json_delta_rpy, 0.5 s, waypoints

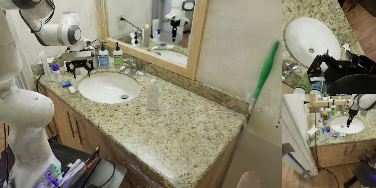R 495 132 94, 2 -1 -100, -51 86 -2, 75. Camera -312 -538 650, 77 30 -56, 36 -93 0

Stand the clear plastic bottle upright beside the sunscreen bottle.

{"arm": {"position": {"x": -32.1, "y": -102.1, "z": 34.6}, "rotation": {"roll": 1.1, "pitch": 1.1, "yaw": -15.5}, "grip": 0.79}}
